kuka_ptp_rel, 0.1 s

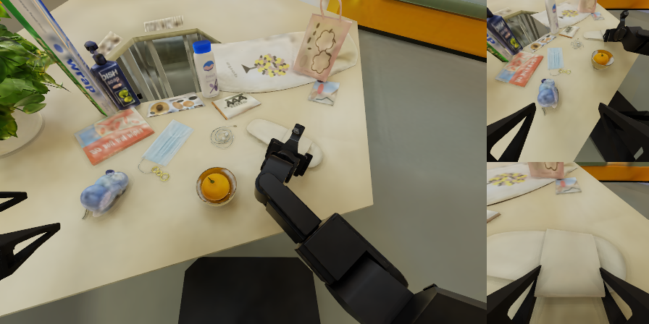R joints -13 -1 40 -79 -7 -69 36, 566 -129 24, 71 -42 -57, -50 -86 1, 80. L joints -51 -41 50 120 62 -42 -45, 312 382 216, 65 -41 -64, -53 -85 -1, 99. Torso joints 52. Base. Camera 219 23 549, 50 0 -86, 0 -100 0

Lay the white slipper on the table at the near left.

R: PTP_REL {A1 0.07, A2 0.12, A3 0.44, A4 -0.94, A5 2.16, A6 -0.10, A7 4.55}
R: GRIP(39.4)
